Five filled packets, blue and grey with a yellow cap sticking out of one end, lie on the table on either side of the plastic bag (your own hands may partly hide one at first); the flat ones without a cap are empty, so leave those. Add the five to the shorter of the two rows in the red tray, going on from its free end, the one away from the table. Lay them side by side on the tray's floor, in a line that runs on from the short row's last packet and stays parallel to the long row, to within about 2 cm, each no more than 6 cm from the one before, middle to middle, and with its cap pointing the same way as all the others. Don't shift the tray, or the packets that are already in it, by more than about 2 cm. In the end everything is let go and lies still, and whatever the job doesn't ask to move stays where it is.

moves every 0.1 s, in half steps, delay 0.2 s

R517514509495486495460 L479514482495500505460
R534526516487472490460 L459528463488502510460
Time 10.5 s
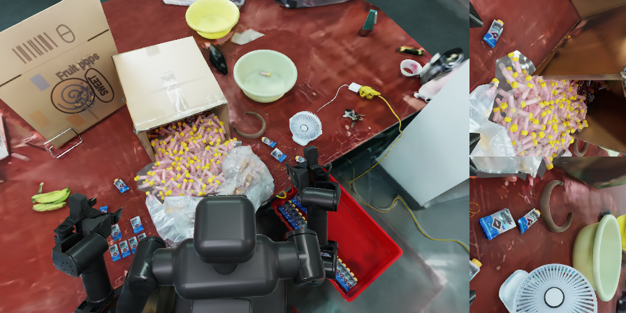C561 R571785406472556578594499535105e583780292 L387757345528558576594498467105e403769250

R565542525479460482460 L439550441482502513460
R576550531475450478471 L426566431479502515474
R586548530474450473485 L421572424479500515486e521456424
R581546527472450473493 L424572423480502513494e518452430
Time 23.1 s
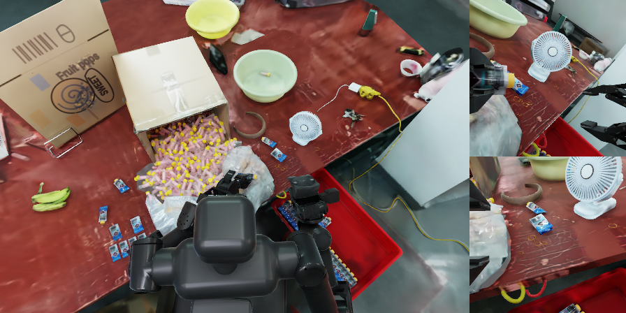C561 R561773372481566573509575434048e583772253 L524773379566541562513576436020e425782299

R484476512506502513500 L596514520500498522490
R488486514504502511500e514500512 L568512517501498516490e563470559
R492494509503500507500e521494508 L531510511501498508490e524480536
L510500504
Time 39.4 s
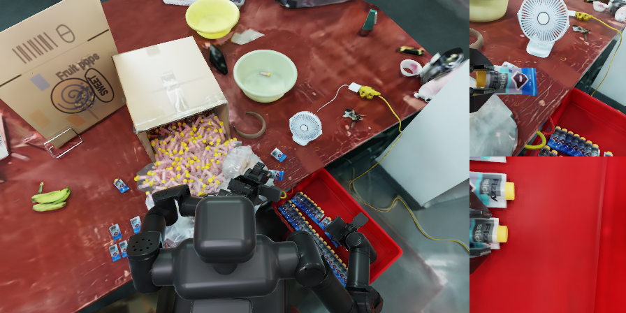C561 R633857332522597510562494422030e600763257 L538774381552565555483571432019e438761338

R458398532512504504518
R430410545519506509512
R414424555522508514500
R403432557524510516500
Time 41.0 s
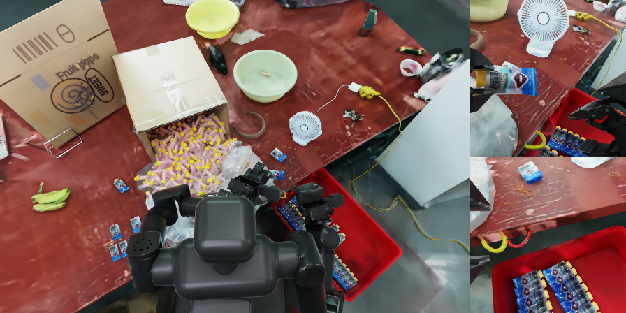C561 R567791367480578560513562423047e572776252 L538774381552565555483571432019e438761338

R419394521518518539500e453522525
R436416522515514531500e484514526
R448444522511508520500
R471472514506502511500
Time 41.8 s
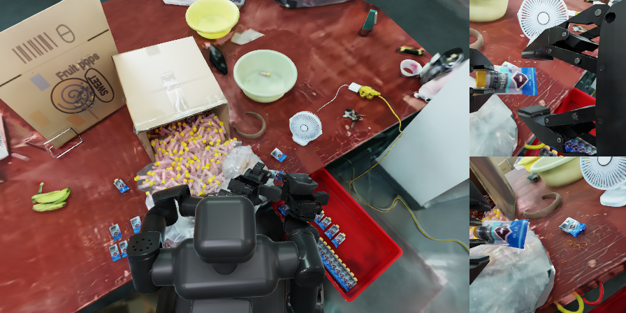C561 R549769373468561573482571432047e563781259 L538774381552565555483571432019e438761338

hold
R490522527
R479546553
R475548555e532508540
R476538547e545504536
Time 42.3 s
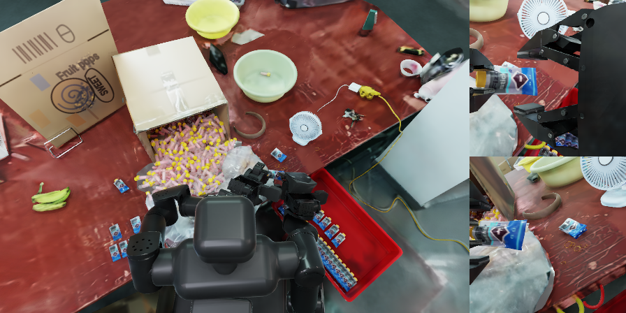C561 R547773378468561573482572433047e564781261 L538774381552565555483571432019e438761338

R486522526498498498462
R492508509498498498462
R500500502500500500473e530496505
R500502502500500500490e528494503
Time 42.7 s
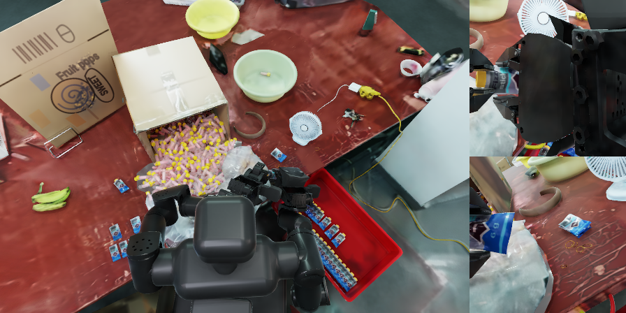C561 R544778384468561572483571432020e569782266 L538775381552566555482571432019e438761338

R500502500500500498490
R500502500500500498490
hold
hold
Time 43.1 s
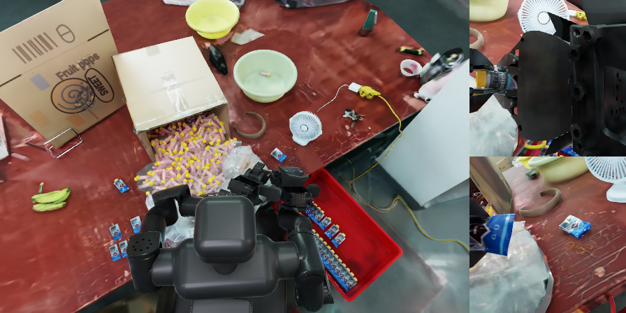C561 R544778384468561573483572432020e571782267 L538775382552565555483571432019e438761338

hold
hold
hold
hold
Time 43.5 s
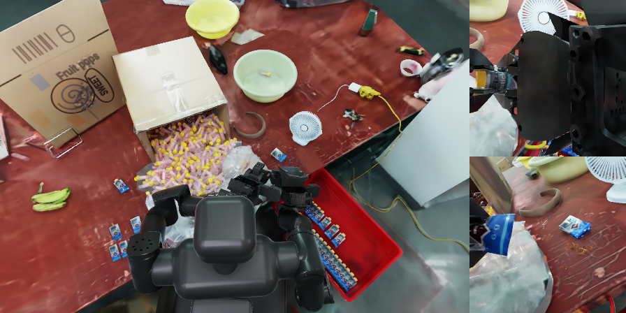C561 R544778384468561573483572433020e572781267 L538775382552566555483571432019e438761338

hold
L500500498500500500523
L500500498500500500523
L500500500500500500517
L498502502500498502505
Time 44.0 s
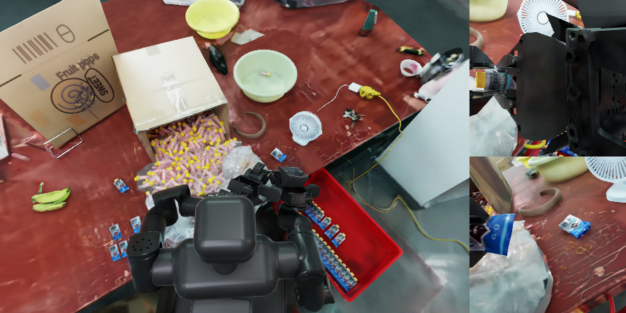C561 R544778384468561572483571432020e572781266 L538774381552565555482571432037e438761338

L498502502
hold
hold
R527490486 L468492497
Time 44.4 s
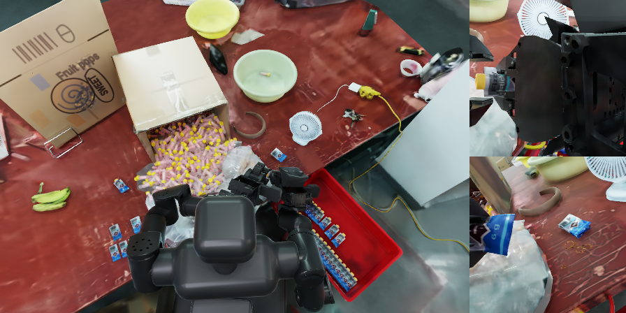C561 R544778384468561572483571432020e573781266 L538774381552565555483571432041e437760338

R554484470 L440482494
R589514464491518505490e551464446 L415466498497500495508
R603548462482532511490e536464439 L401456500491500490508e408506471
R600576460475540514490 L388462504486498488505e399518447
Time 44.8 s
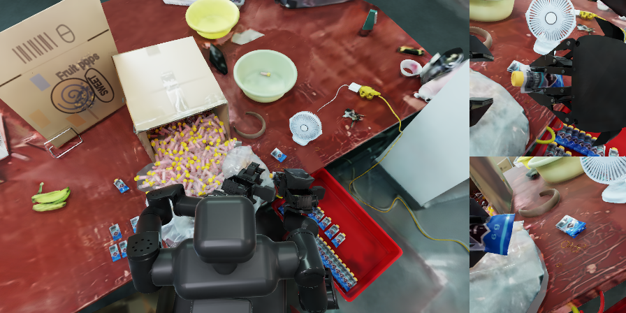C561 R553778380469561573478570432020e575779261 L527771381552566554483570431044e428760336

R595586463473548516490 L386474506480498485500
R591590464473554518490e479498480 L379482510478498484500
R587588464472558520490e489500494 L376482514481498483500
R582588457473558518490 L374486516480500485500
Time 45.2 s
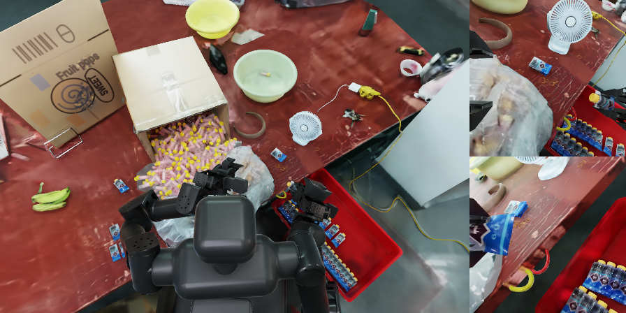C561 R574794373485571569447553434020e574776254 L504767381558569544488560421048e408762325

R580584458475560518490 L372492515480500487500
R582578455477564518490e487516528 L369498519481500491500
R585572453477566516490e504516537 L370504517483500493500
R583566451479564517490 L370508515485502495500
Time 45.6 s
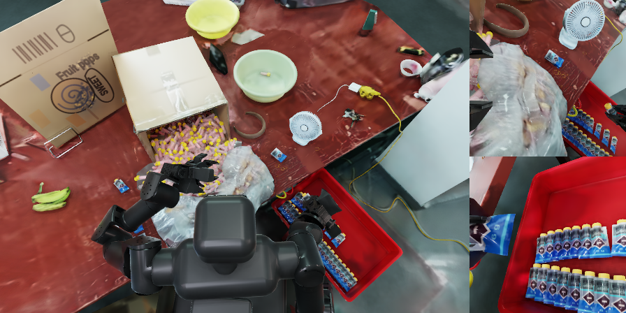C561 R592812362503583556415532458020e570778257 L479766382566569531490549413048e392761308

R583562451481566515490 L370510513485504495500
R586558443483570515490 L370514513486506500500
R585554441485570516490 L370518511488508502500
R586548433487570516490 L371520509491508507500e480478489
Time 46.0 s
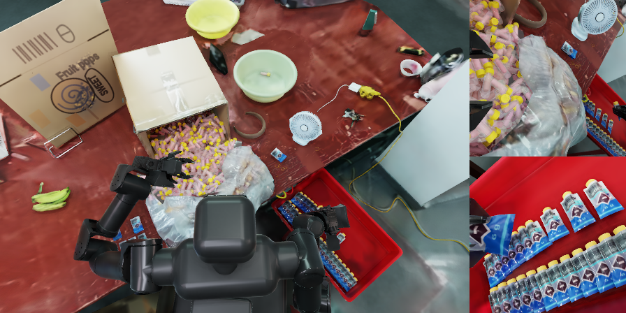C561 R609825350516591538402518499020e569782266 L453768384569570519486539409048e383756299

R584544431489570516490 L371524507492510511500
R583544425491572519490 L376526504494512513500
R580548422492572521490 L375526506497512518500
R573556423497568520490 L376532502500514524500e477452515
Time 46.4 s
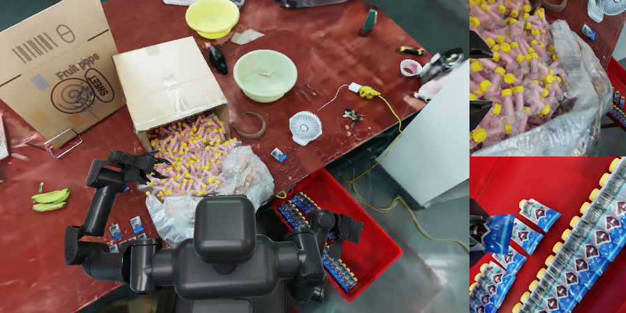C561 R626835335519596520411508546020e567784278 L427773384565576509474533409048e379750298

R565564426499562518490 L376536500501516529500e479450517
R536576453502538514490 L379540496504518535500
R515582482503516507490 L381546497507518542500
R494570499503506505490e488500524 L384548493510520548500
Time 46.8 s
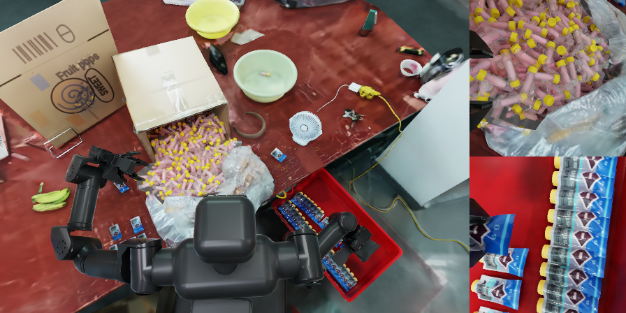C561 R640847320515598510435502576020e566785292 L402780384548588503456527415048e375742300

R494550499 L386552489513520555500e481460491
R498530500 L399556487515518557500e474456471
R496520499 L408558483514518561500
R498512500500500500514 L445556487511516546500
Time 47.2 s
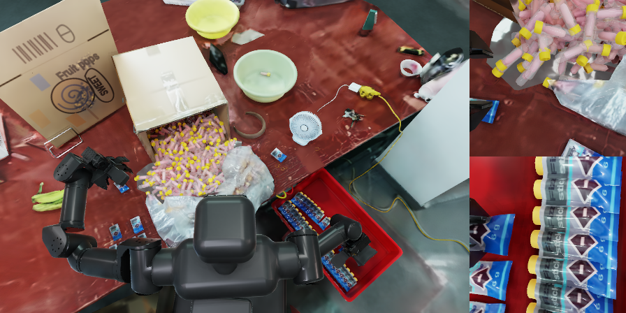C561 R639859320514598511437500577020e565785295 L377790383510599509436514424048e373737299

R498508498500500500512 L469546491507510530500
R498504498500500500509 L487526496504504513500
R499502496 L497506495
hold
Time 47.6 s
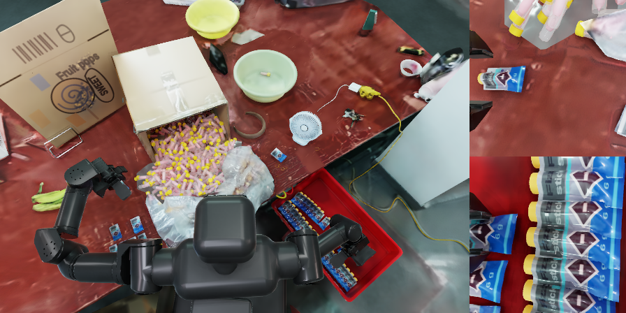C561 R639860321514598511437500577030e565785295 L369800380487598515428501430048e370734294

hold
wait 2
L493530515
L483560530
L487568520
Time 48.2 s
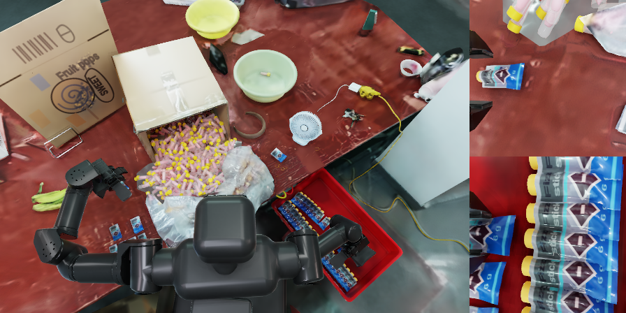C561 R639860320514598511437500577030e565785295 L368801382487598516428502430048e371735295

L490556513
L493540505
L498528502
L496508501500500502460
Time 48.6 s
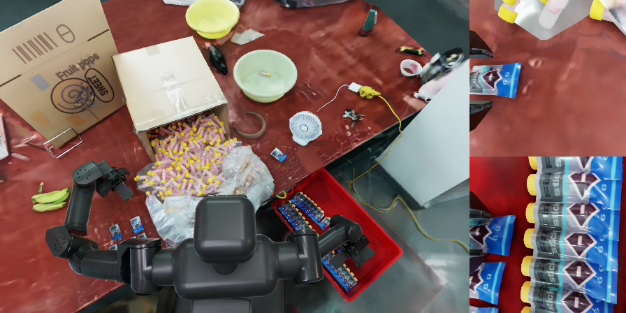C561 R639860320514598511437500577030e565785295 L366814385487598516428502430048e374741299

L500500500500500500460
L500498500500500500472
L500500500500500500490
L500500500500500500490
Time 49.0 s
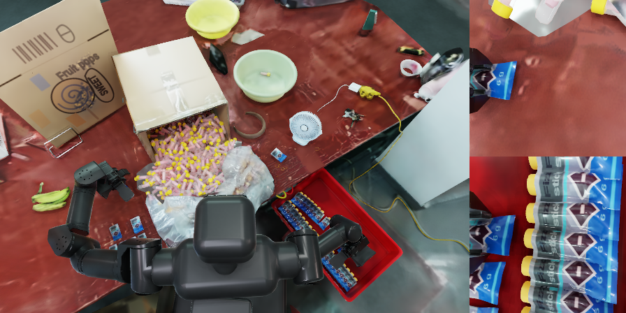C561 R639860320514598511437500577030e565785295 L366814385487598516428502430019e375742300

L500500500500500500490
R500470500 L502466500
R500440500 L504434501
R502422511499490494518 L530410513504512503490
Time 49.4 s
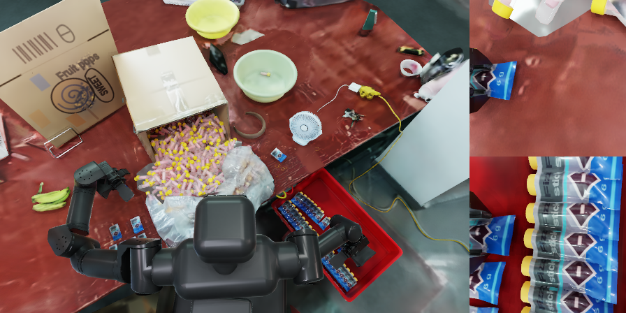C561 R638858320512599512437499578030e565785293 L366813385487598515429502430019e374741300

R494420521497482491518 L562404520504522501490
R472426546498460486512 L589414523506528499490
R454432571499440480500 L599426524510530502490
R439440573500432478500 L612442524510534502490
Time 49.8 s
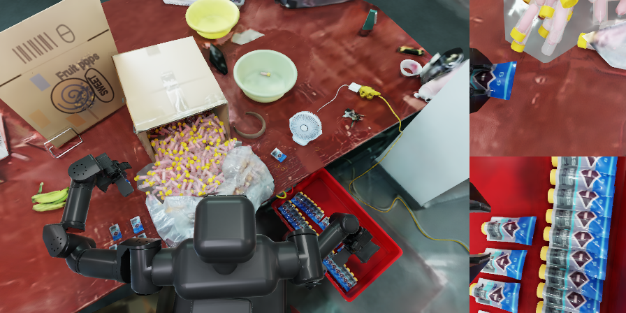C561 R636842325517598513427503568047e566785287 L377794388489598519421503439019e373738300

R438446569500432478500 L618450523510536502490
R434450566502432478500 L620458520512536502490
R434450566502432478500 L621462518514536502490
R431450562504434478500e525486437 L621468516515536505490
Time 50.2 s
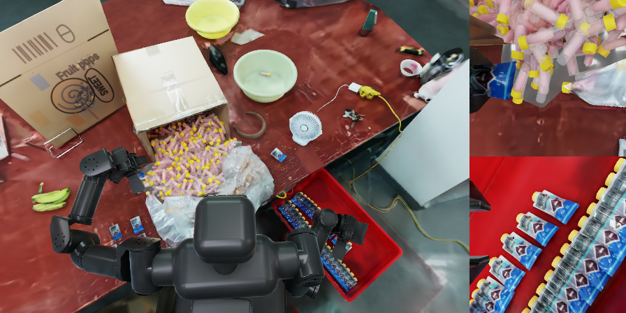C561 R624830341524594524405517526047e564785276 L400783392494596528408506461019e376740305

R431448562504434476500e545480438 L623470514515536505490
R428448557504432476500 L626472511517536507490e524506540
R424448556504432478500 L624474510519534507490e525504543
R425446550506432477500 L626480509519534509490
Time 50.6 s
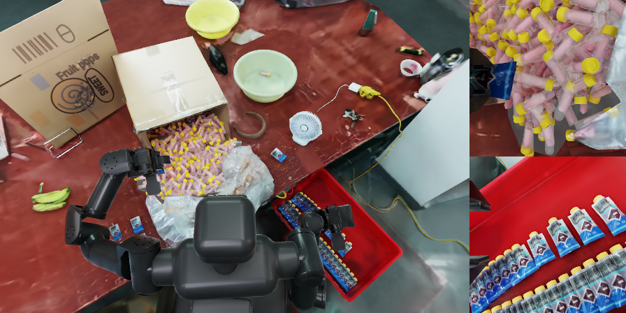C561 R610819355524589539408533481047e569782266 L425777395499592540401505486019e382745313

R427442551506432475500e582464469 L627484507519534509490
R423442546506434475500e594460483 L627486503521534509490
R421438548508434475500 L625486502522532512490e548506551
R418438543508434475500 L628490499522532514490e552502553
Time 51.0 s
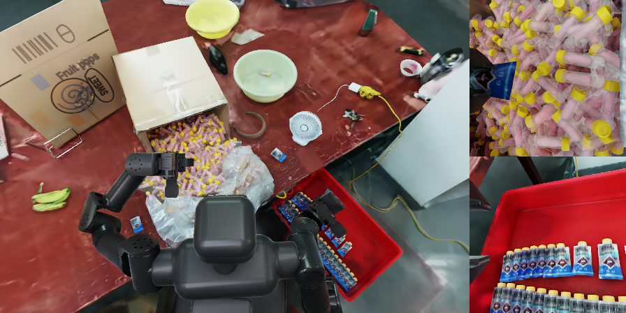C561 R595807366517583553434550444047e581776260 L451774397505585552401499510019e391747323

R420432544508436473500 L628492497522532516490
R416430541508436473500 L627498492523530518490
R414426541511436471500 L625498492523530518490
R415422539511438471500 L626502488523530520490e577492551
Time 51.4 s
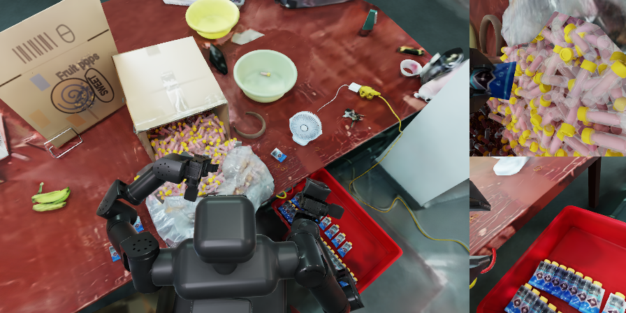C561 R578794375504578563476562425047e595769263 L478772397508576565406485530019e404749334

R413420536509440471500 L623504490525528522490e581482550
R413416536511442469500 L624508486524528526490
R413412534513442470500 L624512484524528528490
R416416531511446471500 L618516485522526528490
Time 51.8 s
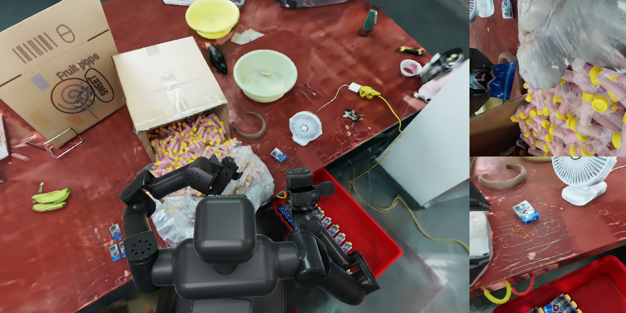C561 R559779381491575566523566428047e607763277 L504772395512565575418464544019e422748343

R422418530510452473500 L610520486521524530490e598460532
R439438528509464479500 L580520495516518525490e575456524
R455458529509476485500e512466577 L554520503513512518490
R477480518505488493500e511472544 L523512506507504509490
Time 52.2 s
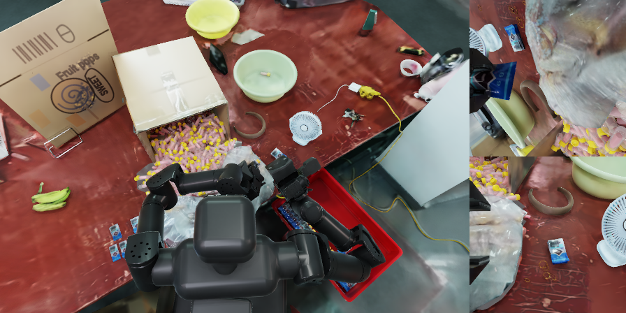C561 R543765386481574565557562446047e613758295 L527775392515556581435444551019e440744349

R496490510505496495500 L508506501
R504498503
R504498503
hold
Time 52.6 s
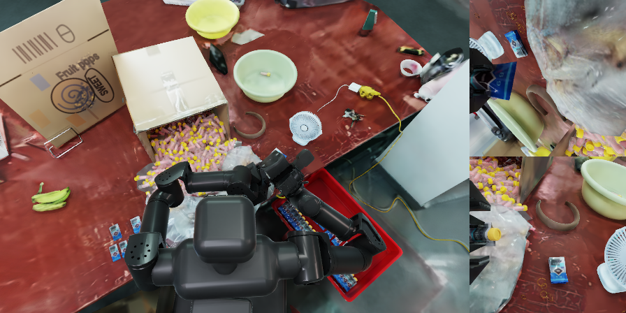C561 R540763388480573565562561450047e613755302 L530777393514555583438440550019e445742350

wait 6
R491526519
R481554539498500500500
R480562537
R483548532e489506520
R489526518498500500462e499494516
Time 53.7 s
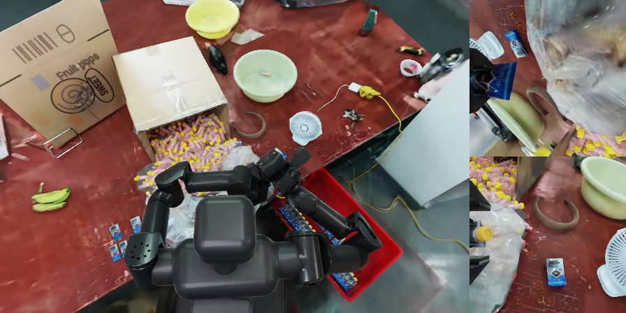C561 R538770394481573565562561450047e611757304 L530777393514554583438440550019e446742350

R495512505498500500462
R498502500500500500473
R498502500500500500490
R498502500500500500491
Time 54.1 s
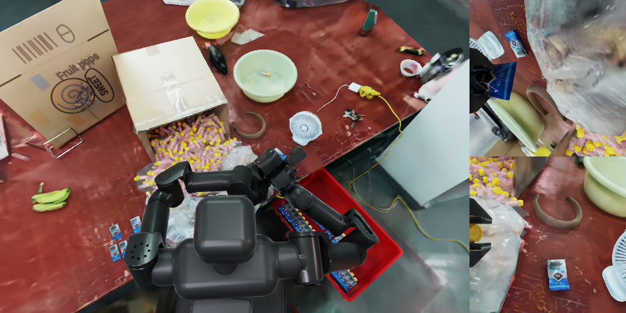C561 R537773396481574565562560450019e610757306 L530777393514554583438440550019e446742350

R498502500500498500491
L500498500500500500523
L500498500500500500523
L500498500500500500517
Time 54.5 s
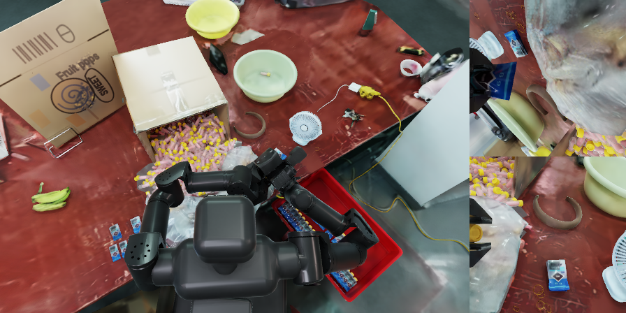C561 R537774396481574565562560450019e610757306 L530777393514554583438440550024e446742350

hold
hold
hold
hold
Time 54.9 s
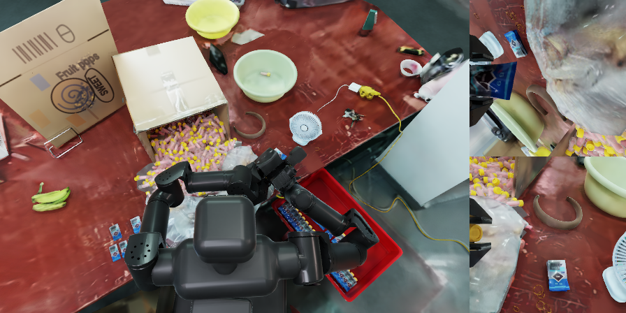C561 R536774396480574565562560450019e612755305 L530777393514555583438440550041e443743349

R522478500 L478502476
R547456500 L457506452
R572464492500496502490 L429502442498502500518
R592486483498490502490 L404492442498504500518e401490496
R582512469494486499490 L395480450498506498512e384472493
R572524469494488499490 L387478459500506498500
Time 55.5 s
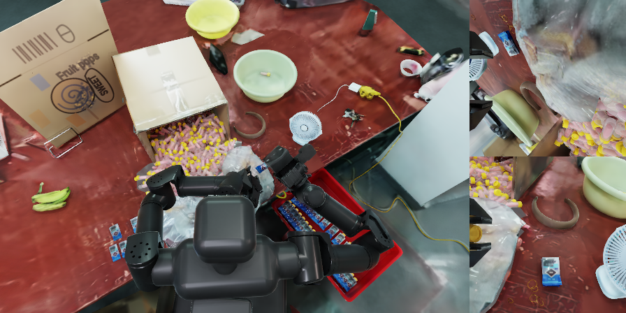C561 R547768394473574562563562453019e620745299 L516776383515555582438440551056e431744347

R580546458488486500490 L386480465499506496500
R594556448486482502490e491524409 L390482466499508496500
R604560446486484502490 L413486474501504496500e397470451
R606562445486484500490 L436492481498502498500e422470457
